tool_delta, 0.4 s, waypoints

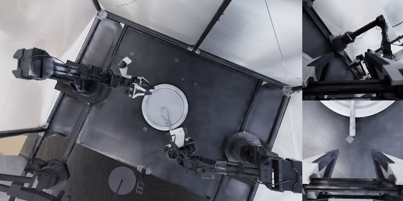R 137 911 -136, -5 98 20, 95 -2 32, 59. L 1 794 115, 96 -6 -27, -19 -85 -49, 59. Camera 1027, 0 100 8, 100 0 0

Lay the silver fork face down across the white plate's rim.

R501497493502501500501 L500500500500500500501
